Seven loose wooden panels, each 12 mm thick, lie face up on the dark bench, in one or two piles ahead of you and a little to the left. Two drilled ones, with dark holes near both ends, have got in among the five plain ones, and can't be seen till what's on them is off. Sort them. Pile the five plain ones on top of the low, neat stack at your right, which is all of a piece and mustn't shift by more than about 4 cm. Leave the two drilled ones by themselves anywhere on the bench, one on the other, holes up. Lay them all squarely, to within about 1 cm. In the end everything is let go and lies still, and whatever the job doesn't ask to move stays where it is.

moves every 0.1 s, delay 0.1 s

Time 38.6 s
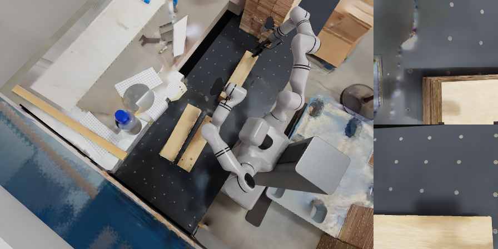C576 R603795440462592498543520588063e630703391 L561795368516593532548465580063e521729297

hold
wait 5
R494500496 L495499495
R489500491 L489499489
R480499484 L480501481
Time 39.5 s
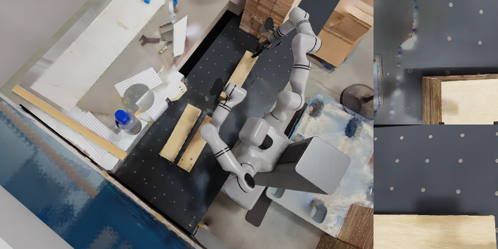C576 R602796439462593498543520588063e630701390 L560794367516593532548464580063e520729296

R475499479 L474503476499500501500
R478498482 L477503480
R478498483500498501500 L478503480
R476500480 L476503476499499501500
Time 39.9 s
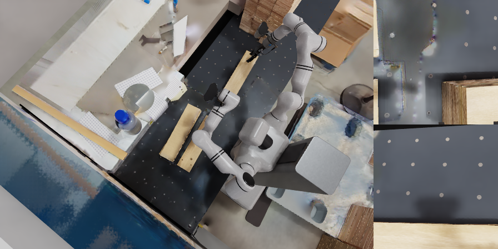C576 R594796431462593497543520588063e630694386 L552794359516593532549464580063e511731289

R471501476 L471504473
R472501477 L471504474498499501500
R472501477500498501500 L471505474
R472501476 L473504475
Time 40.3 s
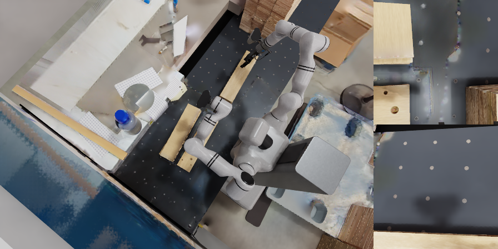C576 R583797421462592496542521588063e630690383 L542796349515594530549467581063e503733281

R473501476 L473504474499498500500
R472501476 L472504473e486512474
R472502476500498501500 L472505474e487512474
R472502476 L472506474498499501500
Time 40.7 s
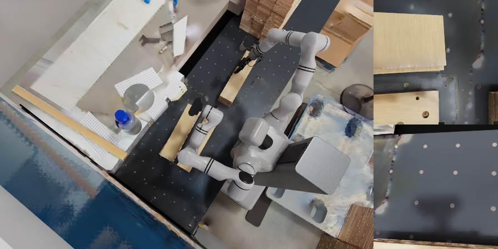C576 R572798412461592496542521588063e628687381 L532797339514594530548467581063e497736270

R472504475 L472505473
R472503475 L473504474
R472503474500497500500 L473505473499498501500
R471503474500497501500 L472504473
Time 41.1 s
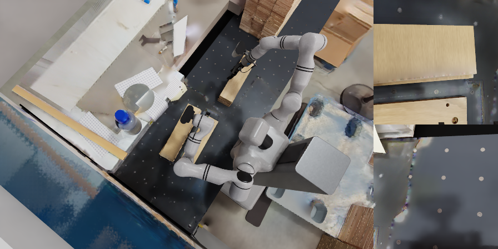C576 R562799402461592495541522588063e624686381 L521798329513595528548469582063e492738259

R472504474 L473504473
R473504474499498500500 L472505473498498500500
R472503473 L473505473498498500500e498506474
R472504473 L473504473e499507474
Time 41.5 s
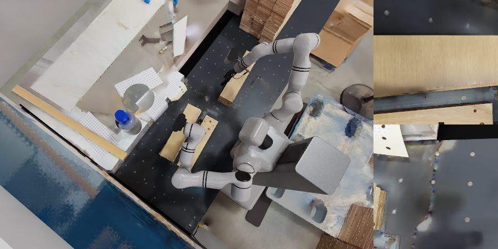C576 R550800392460592494541523588063e617685380 L511800319513595528548470582063e490740248

R473504473500497500500 L473506472498498501500
R472504473500497500500 L473506472498498501500
R473504474 L474505473
R473504473 L473505473498498500500
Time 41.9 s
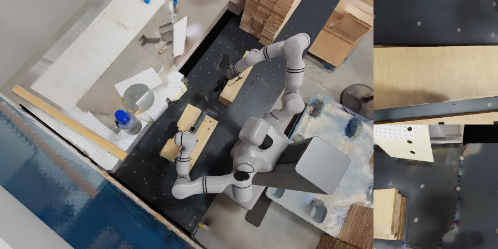C576 R539801382460591493539524589063e606684378 L500801309511596527548471583063e490741238

R473504473499497500500 L473505472498497500500
R474504473e473503490 L474504473
R473504475 L474505472
R473504473 L474505473498498500500
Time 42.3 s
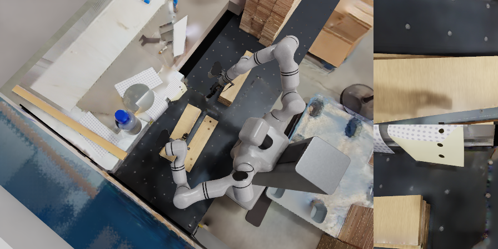C576 R529803372460591492538525589063e595684374 L489803298510596526548473584063e491741229

R473504473 L474504473498498500500
R474505475500498500500 L475504474
R476504478 L478504475499498500500
R480504480 L481504479
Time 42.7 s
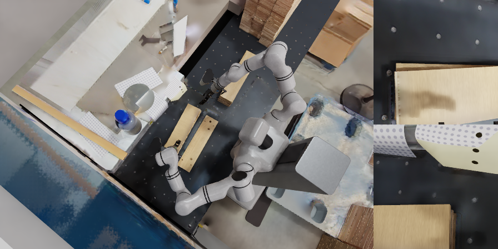C576 R518804363460591491537525590063e584685367 L479804288510596524547474584063e492740223

R485503483 L485503484
R491502489 L491502490499498500500
R492502491 L492501492
R492502491499499500500 L492501491
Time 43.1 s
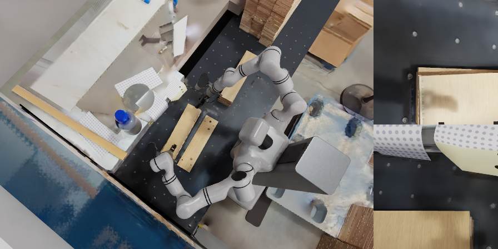C576 R512805357460591491536525590063e579686363 L474805283510597524546474585063e493739220

R492502491 L492502491
R494502493 L494502492e501504500
R496502493 L495501493
R496501493 L497503495
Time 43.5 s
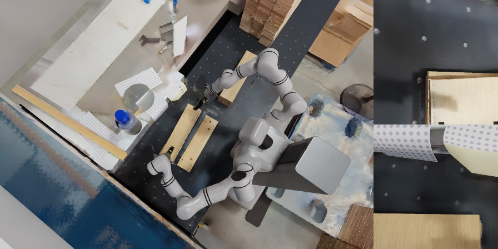C576 R510805355460591490536525590063e577687362 L471805280509597524546475585063e493739219

R495501494 L497503495
R495502494 L496502495
R497501495 L497501496
R499501496 L498501498
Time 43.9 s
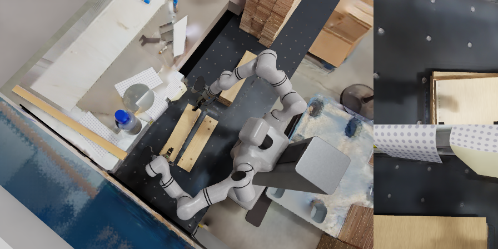C576 R508805353460591490536525590063e575688360 L470806279509597524546475585063e493740219

R500501498
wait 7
R497506500 L497507500499500500500
R494513500 L494514500498500501500
R493521501 L494521502
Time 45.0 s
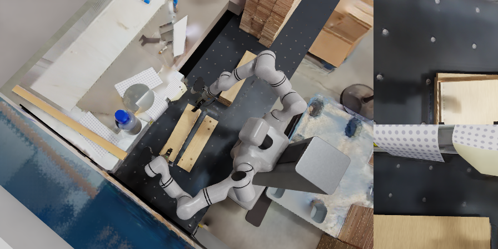C576 R507807352460591490535525590063e574689360 L468808278509597522546476586063e493740219

R493525501 L494524504
R497524501 L497523503
R499521500 L500520503
R499513497 L503512505
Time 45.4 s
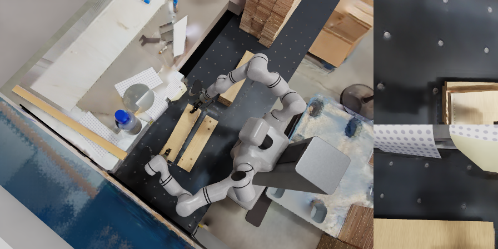C576 R505816353460591490536526590063e569696361 L466816279508597522546477586063e494744221

R497506494 L505505506
R495501491 L506501510
R493499489 L506501512
R495498492 L504499510
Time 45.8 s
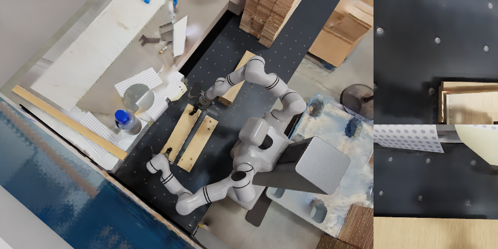C576 R504819351460591490536525590063e567698359 L467819281508597521545477586063e494746222

R496497493 L504498508
R498491494 L505491509
R498486495 L506485510
R502476501 L510475515503501499500
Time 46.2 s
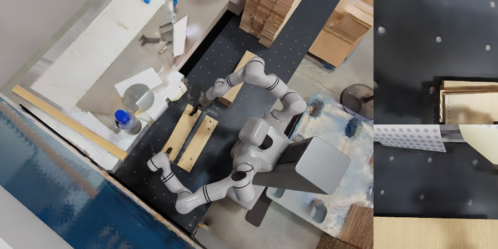C576 R504817350461592491536524590063e567696358 L468818280507598519545480587063e493745223

R507469506 L515468520504501499500
R513464513 L521463527504502500500
R518462517 L526462531503502500500
R518465517 L526465531503503499500
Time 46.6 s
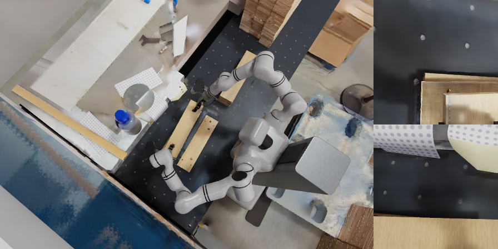C576 R510807355461592491536524590063e575689360 L473807285507598519543479588063e492741225

R515468514 L523469528503504500500
R509476508 L518476522503503500500
R506482504 L514481519503503500500
R502490499 L509489514503502499500
